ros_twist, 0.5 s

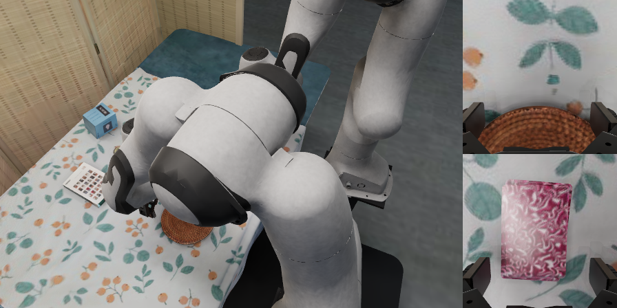R 325 -251 33, 0 0 -100, -57 -82 0, 79. L 463 102 40, 0 1 -100, -2 -100 -1, 85. Camera 69 491 926, 25 -56 -79, -92 -40 0

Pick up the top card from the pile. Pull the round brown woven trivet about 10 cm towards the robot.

right_twist: {linear: {x: 0.000, y: 0.001, z: -0.009}, angular: {x: -0.01, y: 0.00, z: 0.01}}
right_gripper: {position: 0.079}
left_twist: {linear: {x: 0.000, y: 0.001, z: -0.018}, angular: {x: 0.00, y: 0.00, z: 0.00}}
left_gripper: {position: 0.085}
